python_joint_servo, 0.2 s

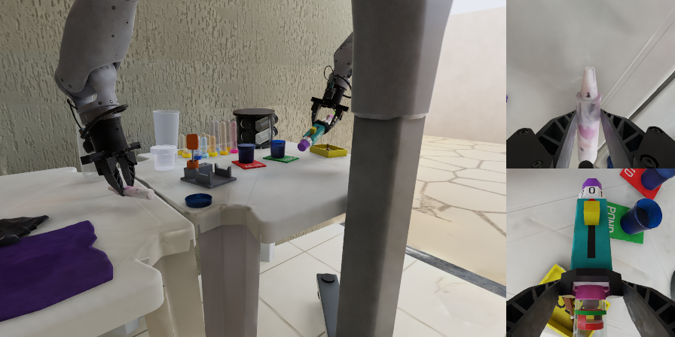R joints 10 -32 -58 -89 21 -13 28, 381 -272 108, 12 37 -92, 91 32 25, 56. L joints 13 -41 50 -49 -155 55 15, 342 436 35, -21 -13 -97, 49 -87 1, 24. Camera -316 613 254, 75 -61 -27, -63 -78 -1
right.servo_j([0.177, -0.552, -1.004, -1.557, 0.364, -0.235, 0.488])
right.gripper.move(0.056)
left.servo_j([0.220, -0.716, 0.874, -0.858, -2.710, 0.961, 0.257])
left.gripper.move(0.024)

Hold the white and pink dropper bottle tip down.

right.gripper.move(0.040)
left.servo_j([0.042, -0.520, 0.871, -1.198, -2.317, 0.914, 0.059])
left.gripper.move(0.009)
